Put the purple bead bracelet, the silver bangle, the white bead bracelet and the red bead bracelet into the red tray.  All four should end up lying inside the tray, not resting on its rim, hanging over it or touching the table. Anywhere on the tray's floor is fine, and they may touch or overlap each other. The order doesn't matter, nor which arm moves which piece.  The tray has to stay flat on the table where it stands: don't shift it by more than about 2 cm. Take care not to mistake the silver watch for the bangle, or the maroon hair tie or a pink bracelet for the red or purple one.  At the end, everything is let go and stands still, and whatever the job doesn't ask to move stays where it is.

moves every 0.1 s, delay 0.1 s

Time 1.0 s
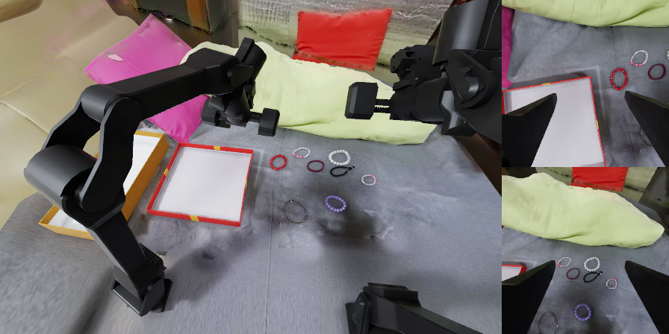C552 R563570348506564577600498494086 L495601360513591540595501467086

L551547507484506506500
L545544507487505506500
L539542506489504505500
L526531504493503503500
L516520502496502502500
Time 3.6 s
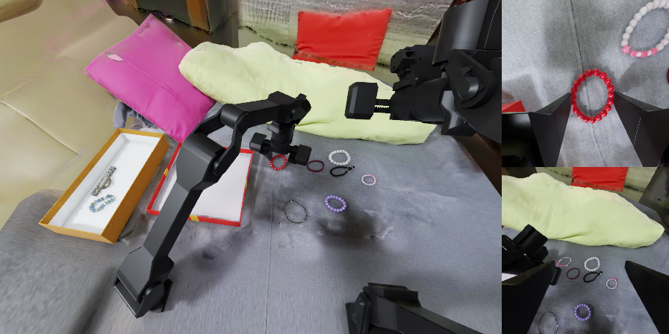C552 R563570348506564577600498494086 L523640365505600509590499457049

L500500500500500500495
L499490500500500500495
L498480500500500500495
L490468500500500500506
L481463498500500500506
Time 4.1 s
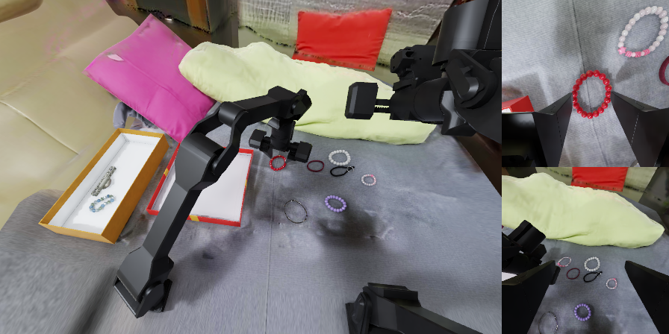C552 R563570348506564577600498494086 L522635364505600509591499458042

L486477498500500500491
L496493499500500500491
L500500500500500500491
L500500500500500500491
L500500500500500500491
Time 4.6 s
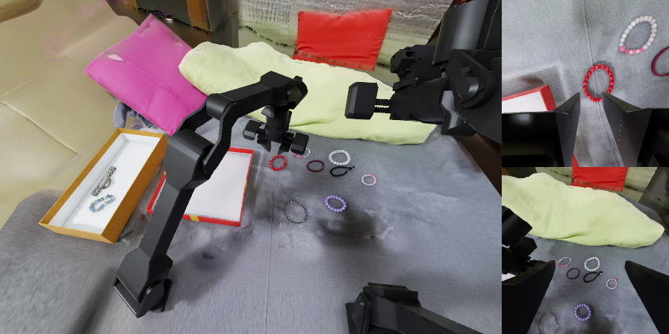C552 R563570348506564577600498494086 L518627364504599509590500457019

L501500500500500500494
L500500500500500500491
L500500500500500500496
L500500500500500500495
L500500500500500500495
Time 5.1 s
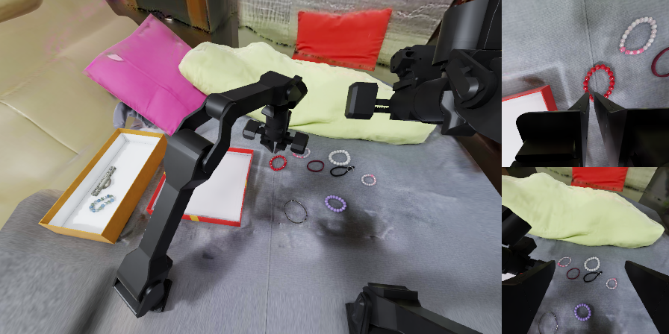C552 R563570348506564577600498494086 L518627365505599509591500457002

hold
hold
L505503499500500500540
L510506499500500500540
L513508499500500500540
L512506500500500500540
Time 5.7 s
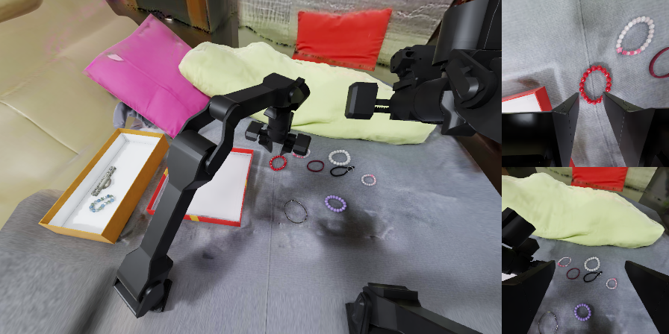C552 R563570348506564577600498494086 L521629364505599509590500457038

L507503500500500500538
L502502500500500500527
L499500501500500500506
hold
hold
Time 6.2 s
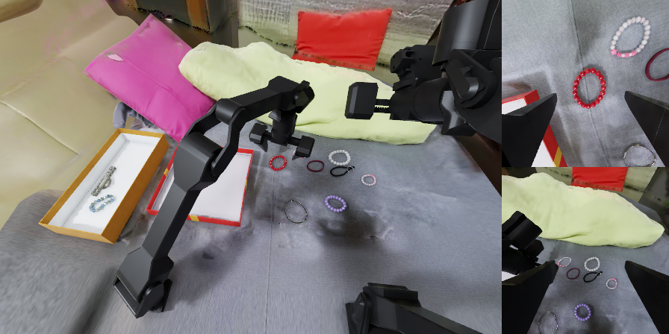C552 R563570348506564577600498494086 L523630364505600509590500457086

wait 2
L501506500
L501512500
L500518500500500500495
L500520499500500500495
L500518499500500500491
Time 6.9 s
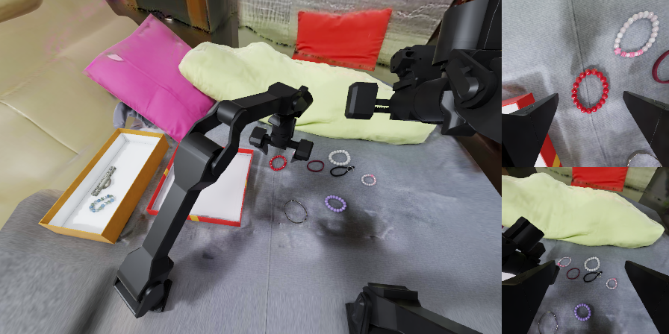C552 R563570348506564577600498494086 L523634364505599509590500457082

L500515499500500500494
L500510500500500500491
L500507500500500500491
L500503500500500500491
L499501500500500500491
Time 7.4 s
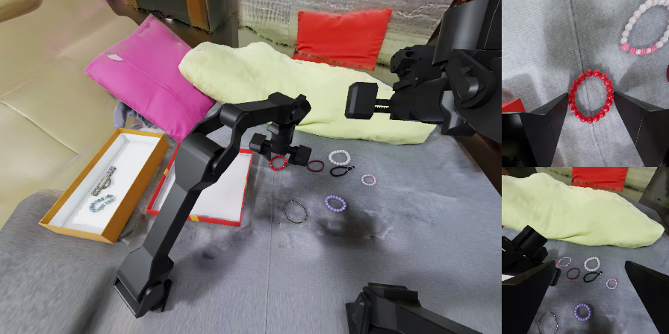C552 R563570348506564577600498494086 L523640364505599509590499457058

L499500500500500501491
L499501500500500501491
L500500500500500500491
L500501500500499500495
L500501500500500500491
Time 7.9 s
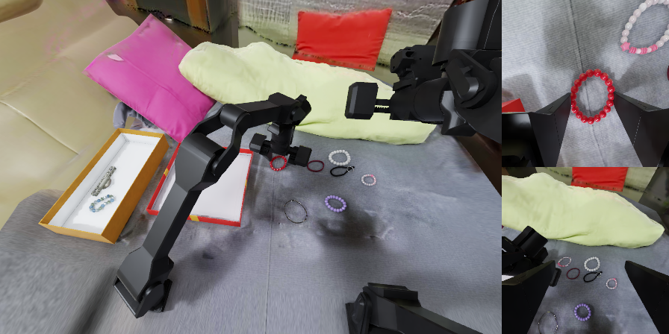C552 R563570348506564577600498494086 L523640364505599509590500457049

L499500500500500500495
L499490500500500500495
L498481500500500500495
L490469500500500500506
L482463499
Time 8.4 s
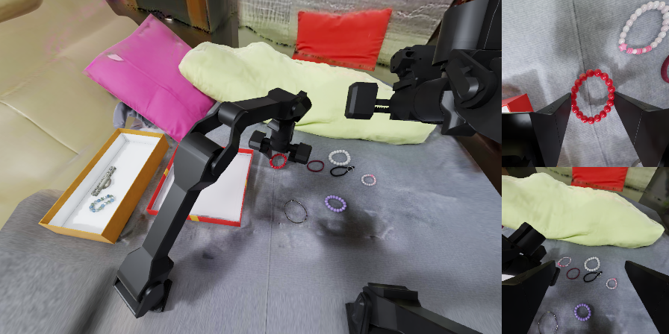C552 R563570348506564577600498494086 L522636364504600509591500458048

L487476499
L496491499
hold
hold
hold
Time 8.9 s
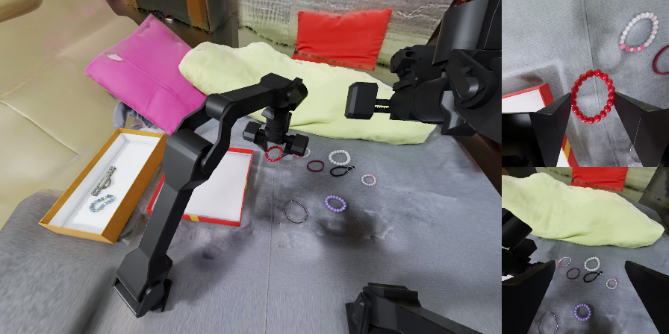C552 R563570348506564577600498494086 L518628363504600509590500457048

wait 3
L491499499
L481499499
L461498497500501500500
L446497495
L435498494500502500500
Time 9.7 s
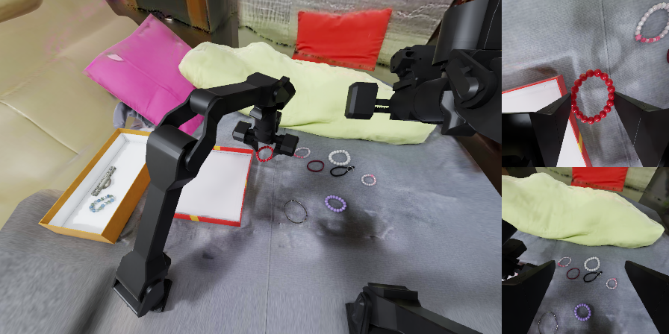C552 R563570348506564577600498494086 L507627362505599509590500457048

L433498494500503500500
L433500493500503500500
L433501493500503500500
L437504494
L440507495500502500500
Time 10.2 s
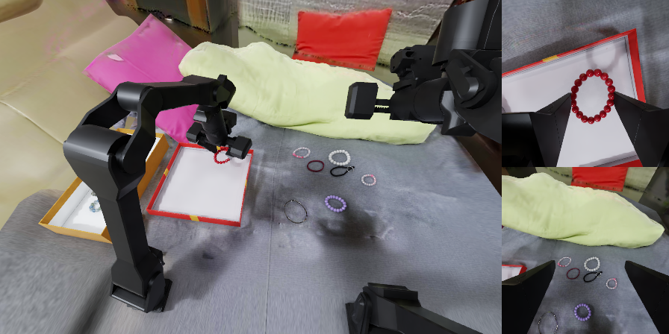C552 R563570348506564577600498494086 L474626359506599509588499453048

L452516495
L461522496500502500500
L479525497
L491525499
L499519499
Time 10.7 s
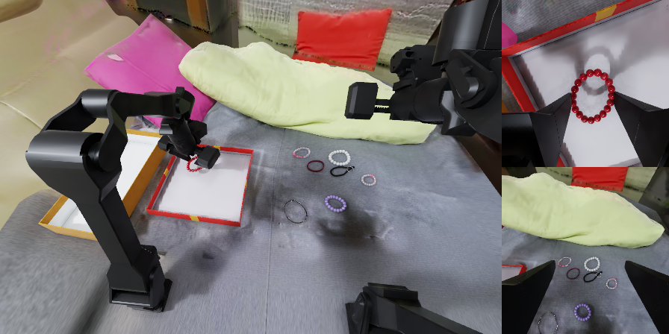C552 R563570348506564577600498494086 L455634357507599510587499451048

L499513500
L499507500499500500525
L499504500499500500525
L501501500500500500515
hold
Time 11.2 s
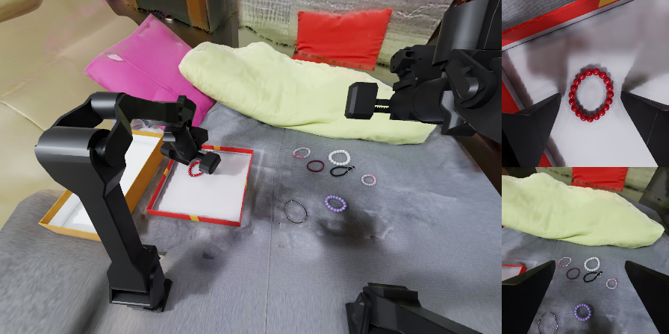C552 R563570348506564577600498494086 L455639357507599509587498451076

hold
hold
hold
R502508505498501500500 L500490500
R503516509495503501500 L499479500
R507533518490506502500 L499457500501499499514
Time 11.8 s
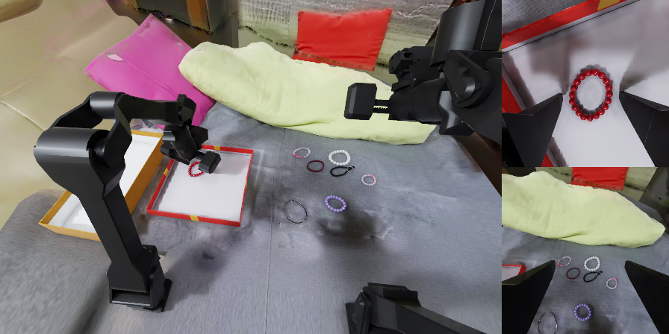C552 R564570349506564576600498494086 L455638357507599509587498451071

R510544525486508502500 L497442499502497499514
R511553529482510503500 L491432498506492498506
R512555530480512504500 L486432495508488496500
R511556529479513506500 L476435493513482495500
R510557528478513507500 L469438491516479495500
